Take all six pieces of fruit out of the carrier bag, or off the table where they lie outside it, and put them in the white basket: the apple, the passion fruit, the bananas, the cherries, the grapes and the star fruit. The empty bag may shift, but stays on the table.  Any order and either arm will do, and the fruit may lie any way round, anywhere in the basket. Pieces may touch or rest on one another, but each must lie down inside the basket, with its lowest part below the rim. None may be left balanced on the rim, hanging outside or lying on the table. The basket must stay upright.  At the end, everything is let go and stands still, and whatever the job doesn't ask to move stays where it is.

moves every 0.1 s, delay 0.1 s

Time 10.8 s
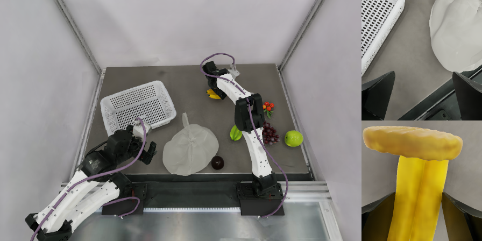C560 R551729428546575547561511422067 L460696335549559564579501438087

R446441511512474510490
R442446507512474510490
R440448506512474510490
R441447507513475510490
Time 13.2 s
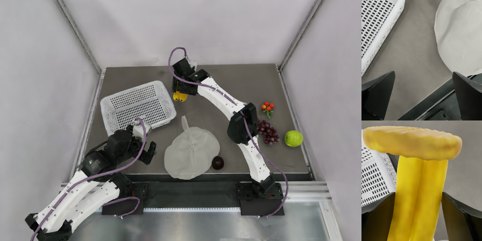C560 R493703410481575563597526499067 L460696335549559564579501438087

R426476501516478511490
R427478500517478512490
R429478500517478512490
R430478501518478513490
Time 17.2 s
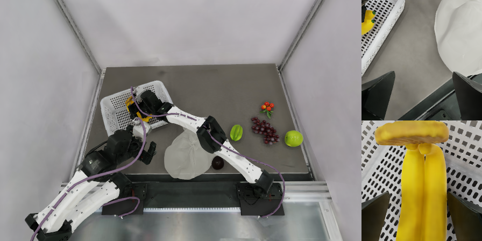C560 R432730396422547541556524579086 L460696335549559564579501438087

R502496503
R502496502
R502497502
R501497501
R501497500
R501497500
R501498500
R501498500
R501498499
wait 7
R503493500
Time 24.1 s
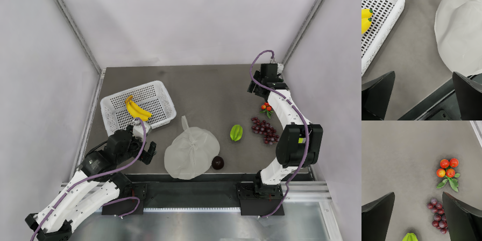C560 R594700405531567567589504454072 L460696335549559564579501438087

R531533506494507495500
R527532506494506495500
R528534506494507496500
R524533504493506496500
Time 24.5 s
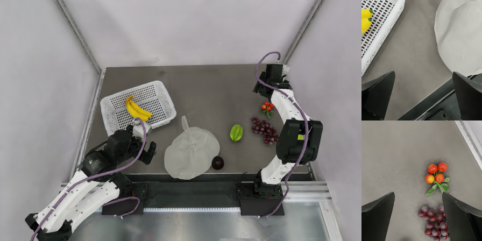C560 R602704406537567564585502448072 L460696335549559564579501438087

R521532503494505496500
R518530503494504496500
R517531503494504497500
R517532502493504497500
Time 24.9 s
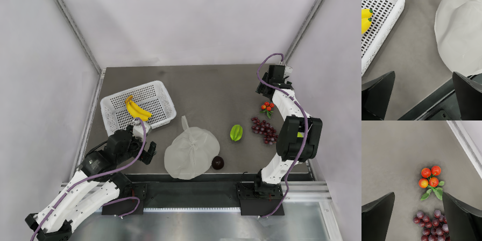C560 R607707406540567562583501445072 L460696335549559564579501438087

R516531502493504497500
R515530501494504497500
R515529501494504497500
R515529501494504497500
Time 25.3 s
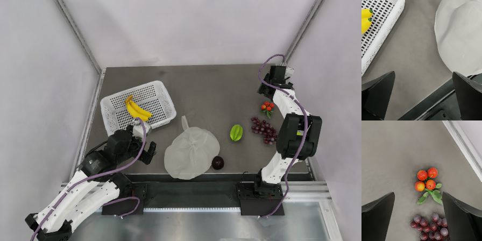C560 R609709407542568560582500443072 L460696335549559564579501438087

R513528501494503497500
R510527501494503497500
R508525500494502498500
R507525500493502498500
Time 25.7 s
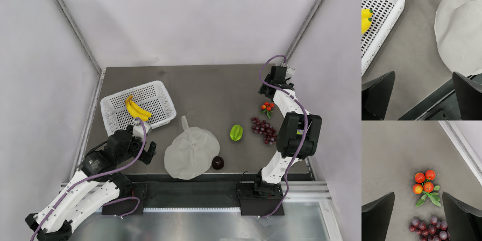C560 R611710407544567560581500441072 L460696335549559564579501438087

R507525499493502498500
R507525499493502498500
R506522499494501498500
R505513500496501498500
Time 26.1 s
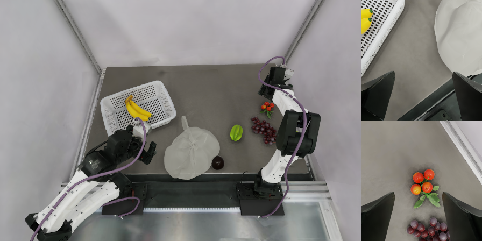C560 R612714407545569557580497440072 L460696335549559564579501438087

R503504500
R502499501
R500498501
R500498501
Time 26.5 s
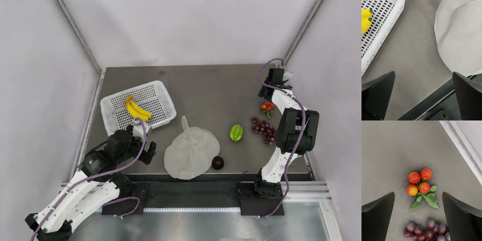C560 R613717407546570555580494440072 L460696335549559564579501438087

R499498501
R499499501
R499499501
R499498501
R499499501
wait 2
R501509502
R503519503
R505532503501501501500
R506542500
R504537498
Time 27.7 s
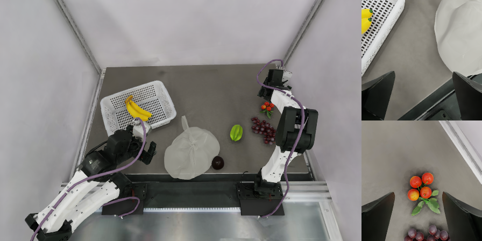C560 R614720408547569555579495439072 L460696335549559564579501438087

R503530500
R502523503
R502522503
R502524500
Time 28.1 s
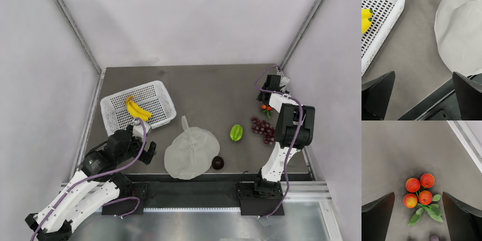C560 R615729408547569555579495439072 L460696335549559564579501438087

R501519498
R500516498
R500514498
R500517497
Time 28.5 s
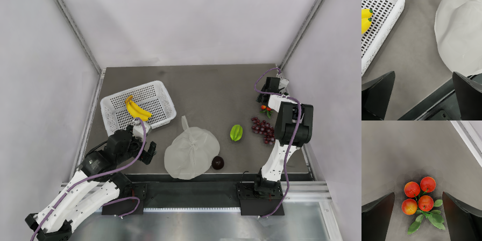C560 R616732409548568555578495438072 L460696335549559564579501438087

R499519496
R499520495
R498517496
R498513495
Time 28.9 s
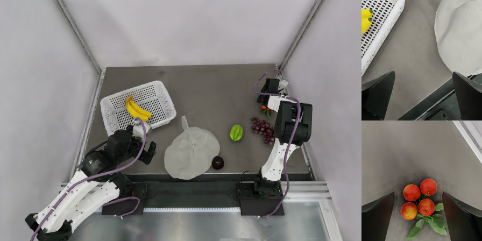C560 R617735410548568555578495438072 L460696335549559564579501438087

R498511495
R498509495
R498509495
R498510494498499502460
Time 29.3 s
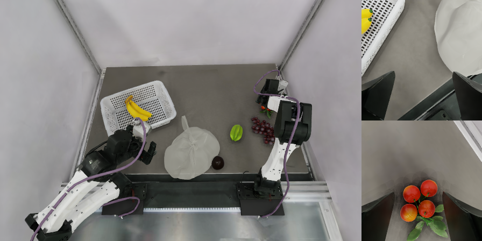C560 R617736410548568555578495438072 L460696335549559564579501438087

R498509495498499502460
R498507497498499501460
R498505498499499501460
R498504498499499500460
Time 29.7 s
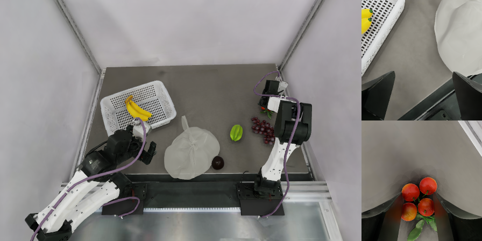C560 R617737409547569555579495438043 L460696335549559564579501438087

R498503498499500501460
R498503498
R498503498
R498503498
R498503498
R499503498
R499503498
R499503498
R499502498
R499503497
R499492498499500500490
R499482498499499500490
R492467498500496500490
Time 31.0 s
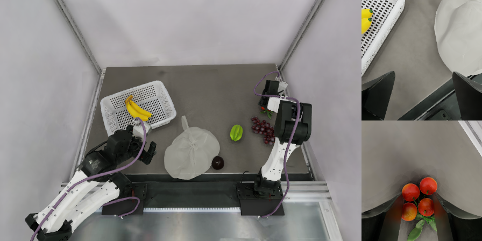C560 R617737409547569555579495439043 L460696335549559564579501438087

R484452499501493499490
R475441501504490499490
R470433507508489497490
R464431514511488496490
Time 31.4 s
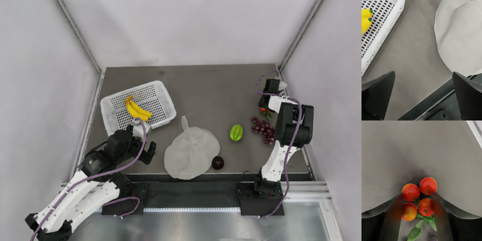C560 R613734405543574553581494442043 L460696335549559564579501438087

R463433516512488496490
R464437516512490496490
R465439515512491496490
R464439515513491496490
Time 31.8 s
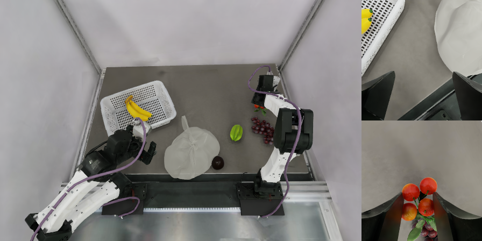C560 R600725405536573558587495452043 L460696335549559564579501438087

R464439515513492497490
R464439515514493497490
R464439515514495497490
R463441513514495497490
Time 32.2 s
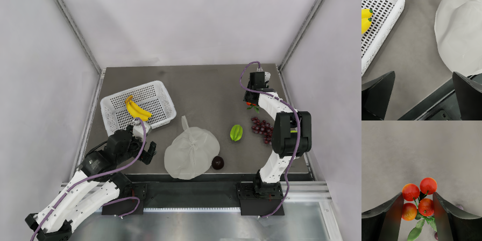C560 R588718406529572563592496462043 L460696335549559564579501438087

R463442512515496497490
R464443511515497498490
R464443511515498499490
R463442512516498499490
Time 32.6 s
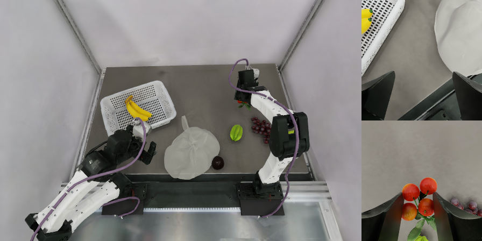C560 R574713407524571566595495470043 L460696335549559564579501438087

R462443512516499500490
R462446511515499500490
R462448511515499500490
R462451511514499500490
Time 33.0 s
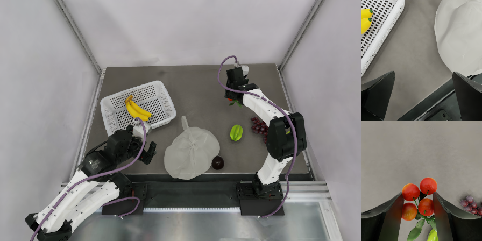C560 R561706407519568571597497477043 L460696335549559564579501438087

R461456510513499500490
R461461510512499500490
R460465510511499500490
R460466509511500501490
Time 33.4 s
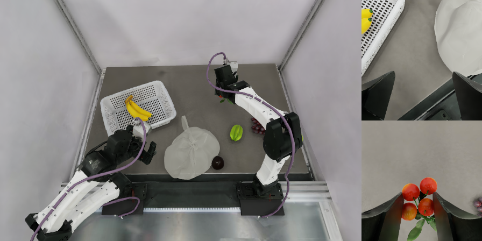C560 R547700408515564575598498483043 L460696335549559564579501438087

R460465509512500501490
R459464509512500502490
R459465509512499502490
R458465510512499502490
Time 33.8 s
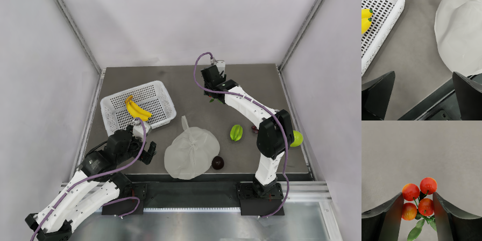C560 R533698408510563577599498488042 L460696335549559564579501438087

R458466509512499502490
R458467508512500502490
R458467508512500503490
R458467508512500503490
